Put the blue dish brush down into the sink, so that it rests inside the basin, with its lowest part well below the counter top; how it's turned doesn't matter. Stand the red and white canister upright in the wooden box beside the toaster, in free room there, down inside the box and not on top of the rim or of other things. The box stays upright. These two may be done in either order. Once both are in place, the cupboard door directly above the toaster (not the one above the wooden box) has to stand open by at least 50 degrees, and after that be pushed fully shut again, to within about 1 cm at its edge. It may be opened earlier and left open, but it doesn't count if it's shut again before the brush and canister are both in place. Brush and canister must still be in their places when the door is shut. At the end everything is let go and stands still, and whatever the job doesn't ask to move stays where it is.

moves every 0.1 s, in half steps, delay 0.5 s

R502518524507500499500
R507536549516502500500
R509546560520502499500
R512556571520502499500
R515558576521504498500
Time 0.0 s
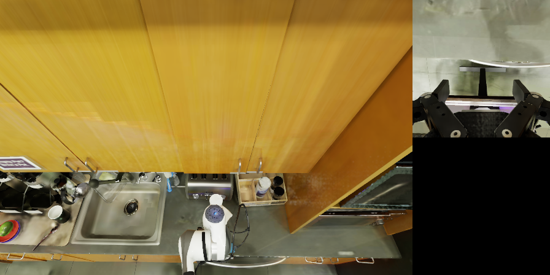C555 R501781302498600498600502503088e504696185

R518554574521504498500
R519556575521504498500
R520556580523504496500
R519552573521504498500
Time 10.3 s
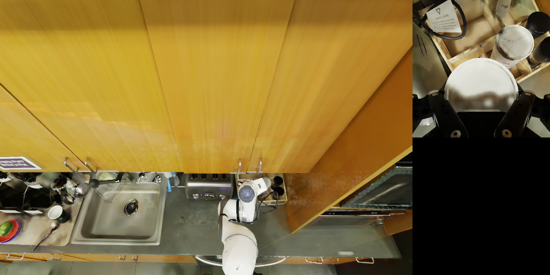C555 R557798372523587544589500455077e512697242

R496490501
R496490501
R496490501
R497492500
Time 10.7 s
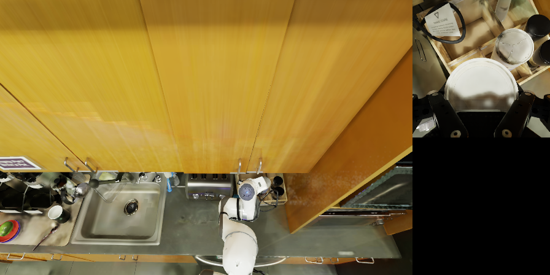C555 R558799373523587544589499454077e512697244

R499494498
R500496497
R502496496
R502496496
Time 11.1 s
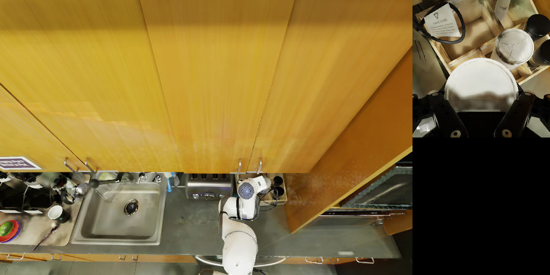C555 R557799374524587543589499454077e512697244

R502496496
R502496496
R502496496
R503498495
R503498495
R503500495
R502500496
R500500497
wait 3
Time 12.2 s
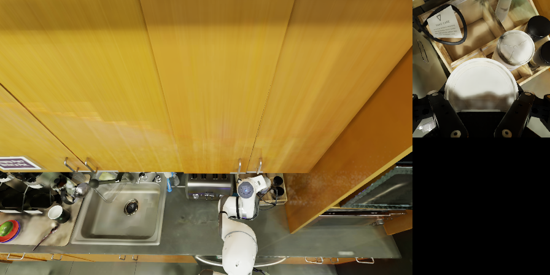C555 R557798374524587543589499454077e512697244

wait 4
R504498505504500499490
R506498510506500498490
R509496516509500495490
R511494519513500494490
R511496519512500495490
R510500515509502498490
R507502512506502498490
R507504512
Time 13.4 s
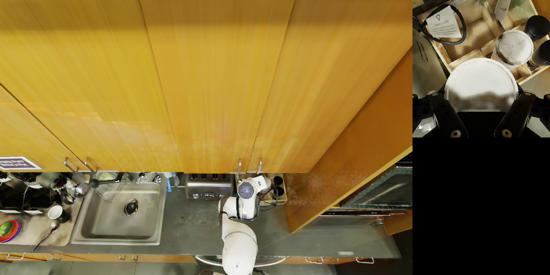C555 R557797374524587544589499454077e512697243

R507504512
R507504512
R506504510
R502506509
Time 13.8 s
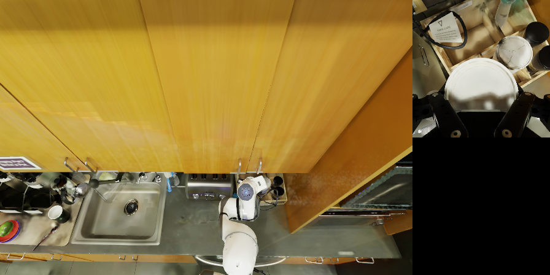C555 R558796375525585547589499454077e512697243

R499506508
R495502507
R497500505
R500496503
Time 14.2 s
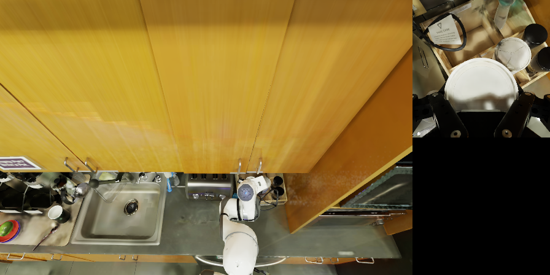C555 R559796375526584548589499454077e512697244

R503496503
R504496502
R503496503
hold
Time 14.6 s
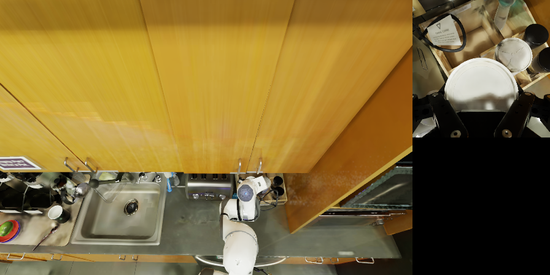C555 R558797376526584548589499454077e512698244

hold
hold
hold
hold
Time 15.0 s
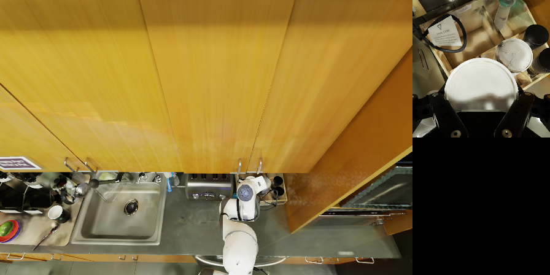C555 R559797376526584548589499453077e512698245

R499526498
R499548498
R499568498
R500580500
R499578498
R497568497
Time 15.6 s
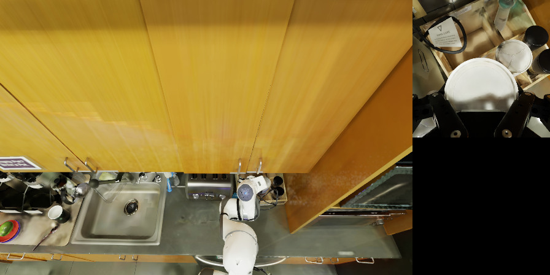C555 R559797377526584548589499454077e512698246

R497554497
R496532495
R498524494
R498520494
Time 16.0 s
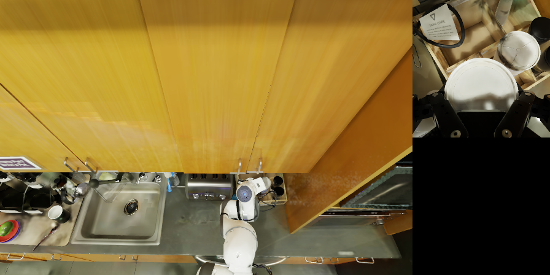C555 R559807377526584547589498454077e513701250

R498518494
R498520494
R496520493
R496520493
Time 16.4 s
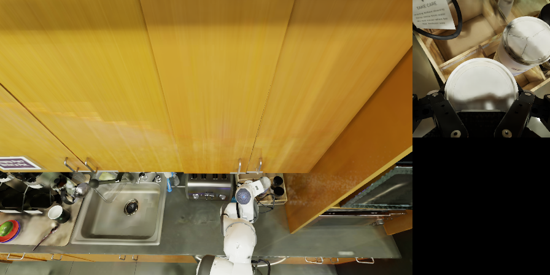C555 R559815377526584547589498454077e513703255

R496520493
R498514491
R498508491
R499504493
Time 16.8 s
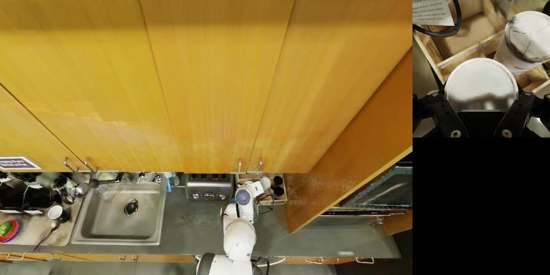C555 R559818377526584547589498454077e513704257

R499500493
R498500491
R498500491
R496500493
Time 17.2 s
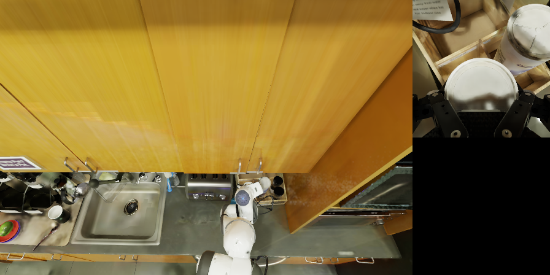C555 R559820377526584547589498454077e513705258

R496500493
R496500493
R496500493
R496500495
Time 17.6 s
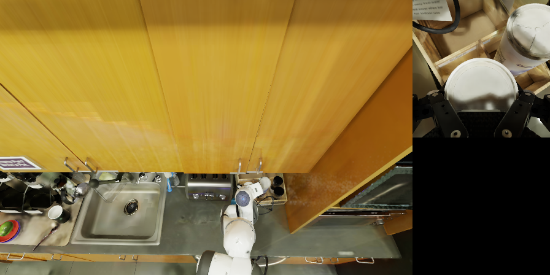C555 R559820377526584548589499454077e513705258

R496500495
R497500497
hold
hold
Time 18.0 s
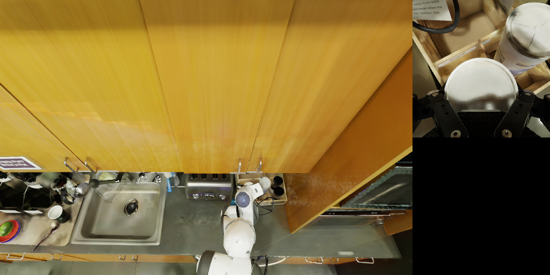C555 R559820377526583549589499454077e513705258

hold
hold
R502500499500500500514
R502500499500500500512
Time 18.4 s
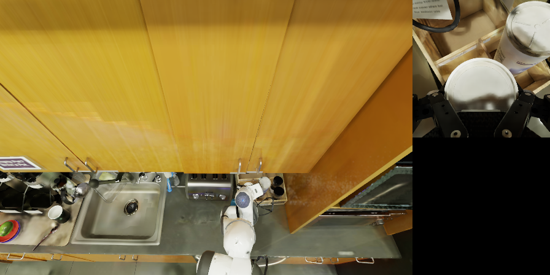C555 R558820377526583549589499454077e513705258

R502500499500500500512
R500502497498500501505
R500508497
R500512497
R500510497
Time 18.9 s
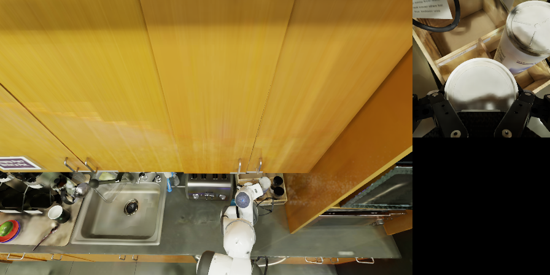C555 R558820377526583549589500454083e513705258

R502508499
R503506500
R504504502
R503502503
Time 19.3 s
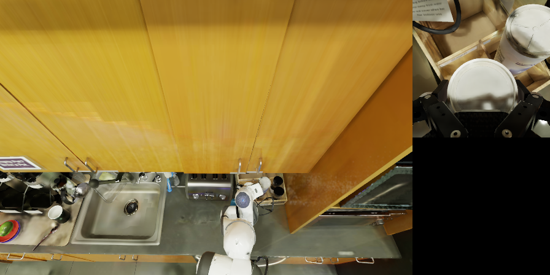C555 R558819376526583549589500454088e513705257

R490464482
R478424458
R453394441500496500500
R431376425499492498500
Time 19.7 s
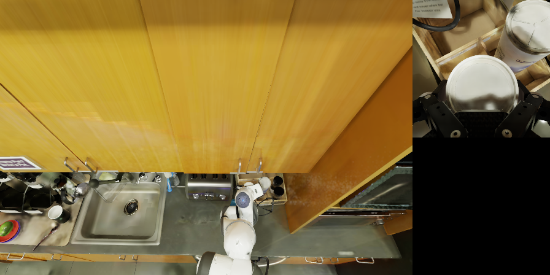C555 R558820376526584548588500453088e513704257

R411400429499486498500
R402432439500482500500
R398462453501482502500
R426486468500486500500
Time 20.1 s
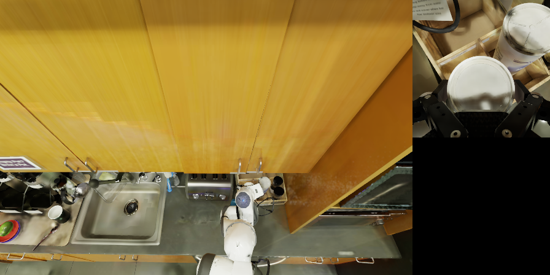C555 R557814374525584548588500453088e512702252

R427492478500484500500
R423492484500482500500
R409490488500478500500
R428488490500482500500
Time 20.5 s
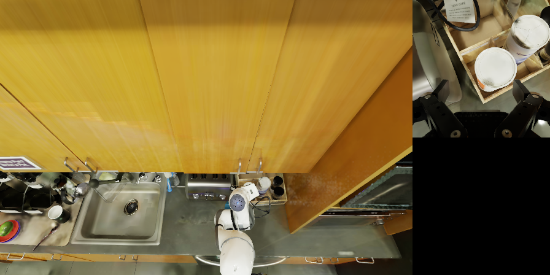C555 R544801367522583551592500461088e510695238

R426488489500482500460
R422486488501480502460
R407486486501478502460
R427488488501482502470
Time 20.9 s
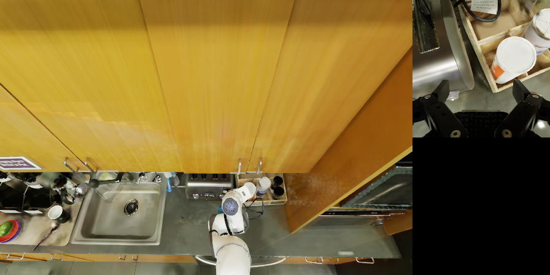C555 R532800365518584552595499469088e508694233

R424488488501482502480
R420488489501480502490
R407488489501478502500
R427488491501484502500
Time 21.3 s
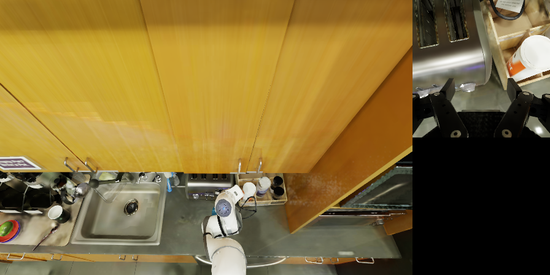C555 R521799364513584553598499478065e507693231

R426488489501482502500
R423488489501480502500
R410488489501478502500
R428490490501484502500
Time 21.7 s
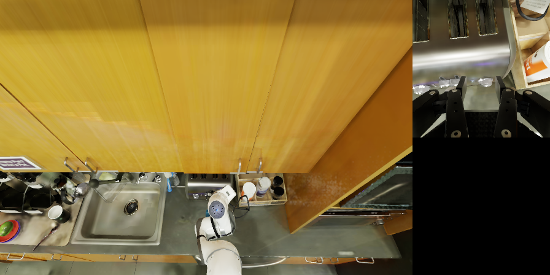C555 R509798364508584554599499488044e506692229

R425492492503484503500
R422494495503482503500
R408494496503480503500
R428496498503484503500
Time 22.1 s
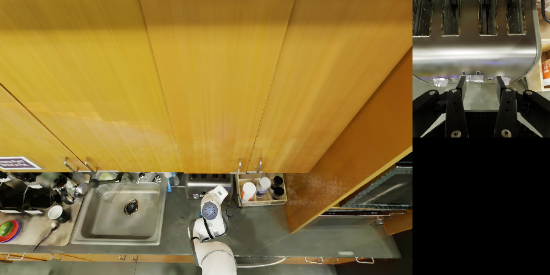C555 R498797363502584555600498498044e504692228

R426500505504486505500
R424506512507484505500
R410512518508484506500
R429512518507488505500
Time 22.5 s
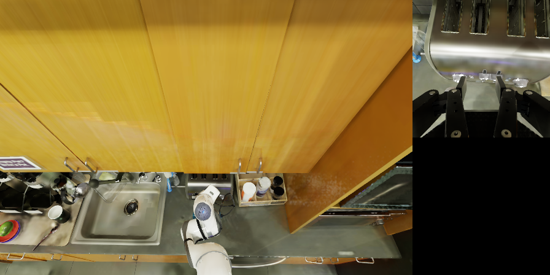C555 R486797362497584555600499507044e503692227

R428522527508488506500
R425524535511488507500
R413530542512488508500
R430524538510492505500
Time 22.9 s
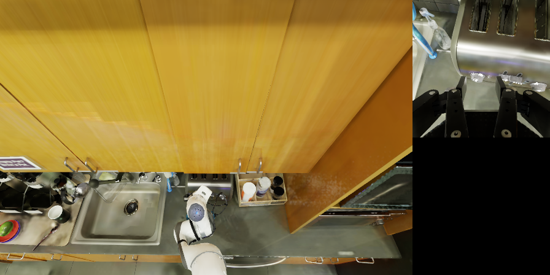C555 R475797361492583555599500515044e502692228

R431530545511494507500
R430534551512494508500
R421540556513496510500
R438534547511498509500
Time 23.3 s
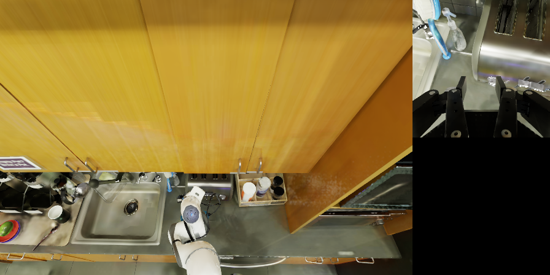C555 R464800362486581557598502521044e499693232

R433540551512498511500
R434542555515500511500
R428546558515500511500
R438540550512502511500
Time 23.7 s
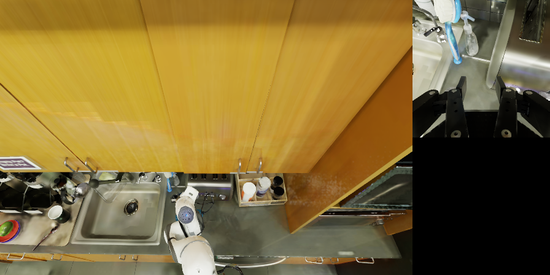C555 R455804366482578559597503526044e495696240

R445536549511502509500
R456530547512502508500
R461524543512502508500
R465520540511504507500
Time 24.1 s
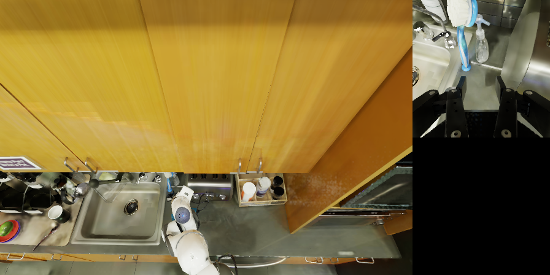C555 R446810370478575562596505528044e491700248

R467518536509504508500
R472512532508504506500
R475510529508502506500
R476508528508502506500
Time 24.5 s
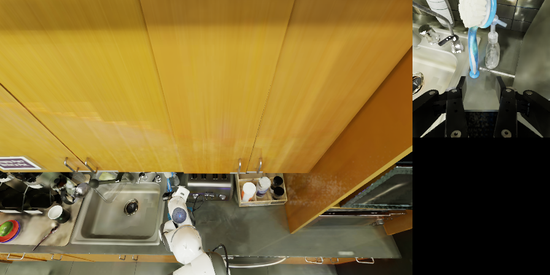C555 R439815374475572564595507529044e486705255

R477508525508502506500
R474510525508502506500
R476506521507502505500
R480504517507502505500
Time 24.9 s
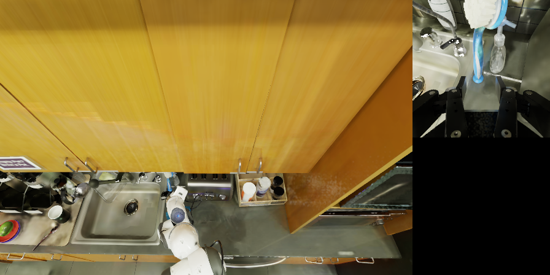C555 R436818377474571566595508530044e484708259

R484500516507504505500
R489498515504504505500
R490498513504504505500
R490498513505504503500
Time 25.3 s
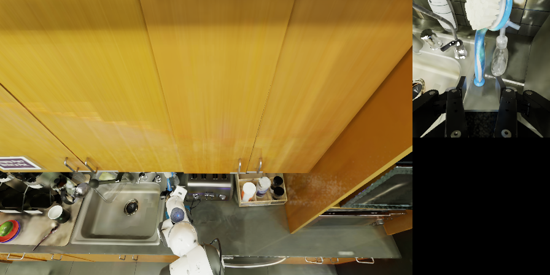C555 R435820378473570566595509530044e483710261

R492498512505502503500
R494502508
R497502505
R503500503
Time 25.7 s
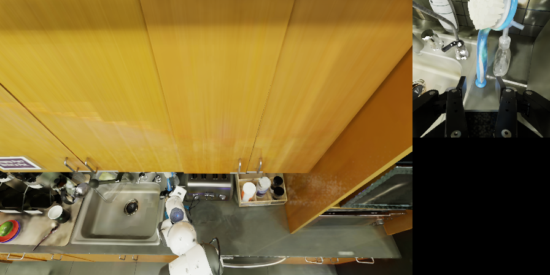C555 R434820379472569567595509530044e482711262

hold
hold
hold
hold
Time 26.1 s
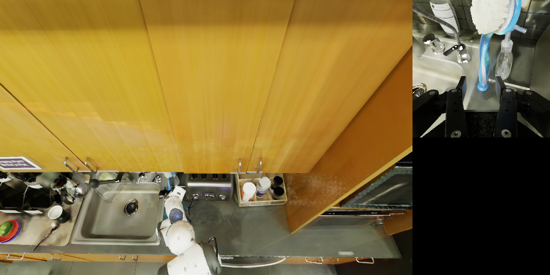C555 R432820380472567568595510529044e481711262

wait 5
R493518516
R485532531
R481544542
R482542541
R482542541
R484538540
R486532536
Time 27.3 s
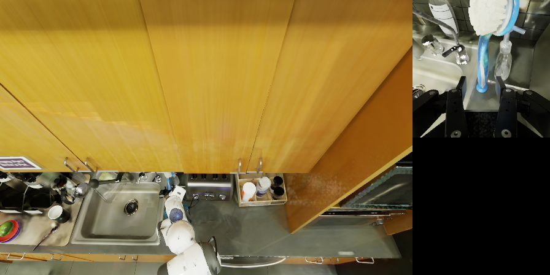C555 R433820381472567569595510529044e480713264

R487530534
R489528530
R491526526
R492524525
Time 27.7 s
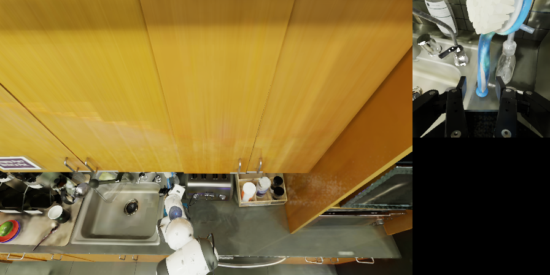C555 R430825386472567569595509529044e478717267

R492524525
R494522524
R495520519
R497516515
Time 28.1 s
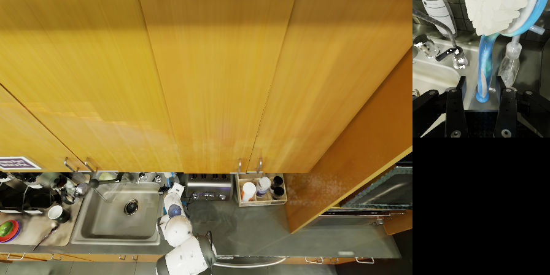C555 R429828389472567569595509529044e476721270

R499514511
R501512510
R502510509
R501510507
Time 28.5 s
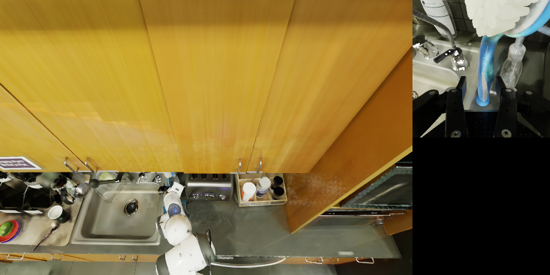C555 R428830391472566570595509529044e476723272

R500506506
R500504503
hold
hold
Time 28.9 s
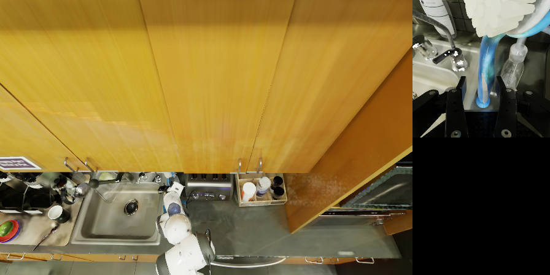C555 R428831392472567569595510529044e476724273

hold
hold
R500498497499500498460
R500498497499500498460
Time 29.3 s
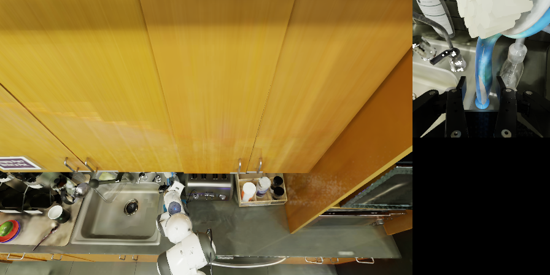C555 R428832393472567569595510529044e476725273

R502498499500500500460
R502498499500500500470
R497498497500500500478
R497498497500500500478
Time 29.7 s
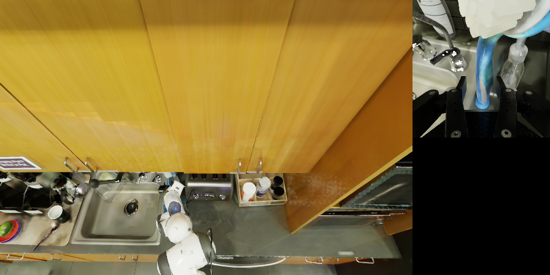C555 R428832392472567569595510529041e476725273

R497498497500500500478
R497498497
R497498497
R497498497
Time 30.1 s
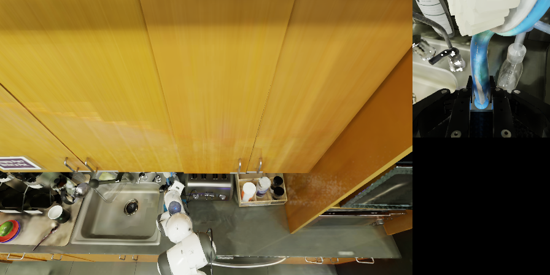C555 R428832393472567569595510529023e477724273

R497498497
R496470493
R495442488
R486406462
R476370437
R475372443
R481390453504502505490
R509446464
R529488481
R533506493499506498490
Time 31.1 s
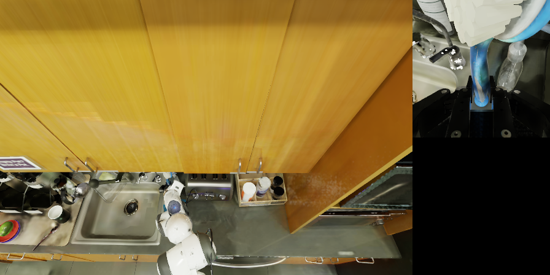C555 R428829391473569567595508529023e476721270

R527508498
R516500500
R503494500
R497490500
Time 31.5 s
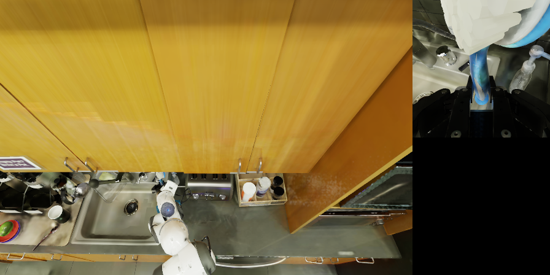C555 R422815385471567568595510531023e476713262

R497492500
R500494500
hold
hold
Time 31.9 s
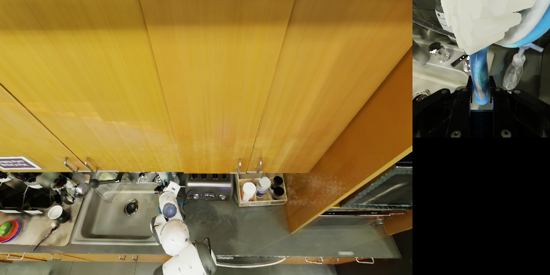C555 R426817385473568568595510528023e477713262

hold
hold
hold
R474504485488508505490
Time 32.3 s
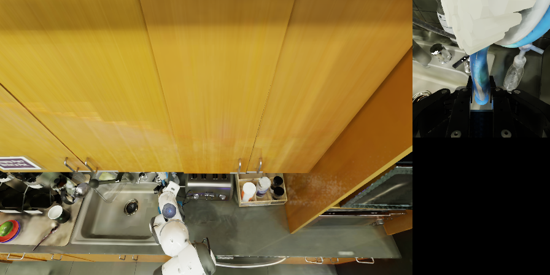C555 R425815385473567569595510529023e476713262

R449508470475516508490
R443508467475514508490
R425504461471518512490
R425508461466522513490
R444508474471522509490
R437508472469524510490
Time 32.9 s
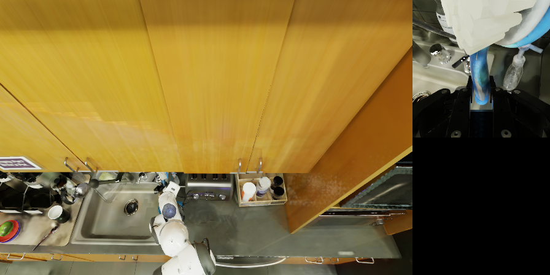C555 R424817383474569567596512525023e475712260

R432510469465526511490
R445510478472522510490
R438510476469524510490
R433514473467526510490
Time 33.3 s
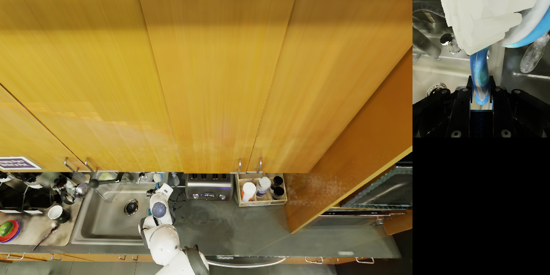C555 R413817376475577559597519516023e470711255

R445514481472522508490
R434514480471524509490
R428522477467528510490
R442522486472524508490
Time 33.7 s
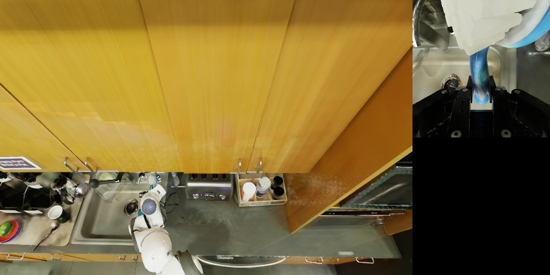C555 R405818370476584549597526503023e466710251

R435526484470524507490
R428534480465528508490
R418542475459532511490
R414550473458532512490
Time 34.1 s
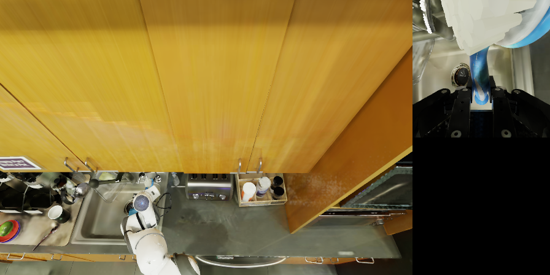C555 R396819363476589538595530489023e464711250

R417560476456534513490
R424568481455534512490
R433576489455534512490
R438582492453534513490
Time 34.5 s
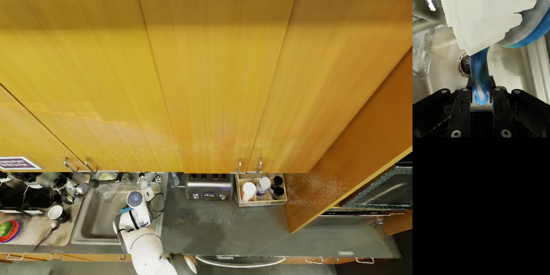C555 R387821358475593526591532473023e461714251

R444590495453534513490
R448596497453536513490
R453600500453534513490
R456604501453534513490
